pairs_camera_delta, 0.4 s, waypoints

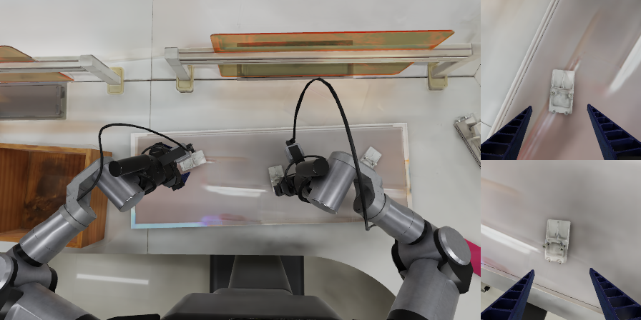R 150 69 893, -20 3 98, 94 -29 20, 78. L -181 6 916, 39 -18 90, 48 88 -4, 79. Camera 1011, -4 -6 -100

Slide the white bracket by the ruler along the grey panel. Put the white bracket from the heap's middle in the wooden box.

R: position x=-29 y=-7 z=+15 rotation rx=-2.2 ry=+14.0 rz=+5.2 grip=-1 | L: position x=+2 y=+0 z=+6 rotation rx=-5.3 ry=-6.8 rz=+7.4 grip=-1
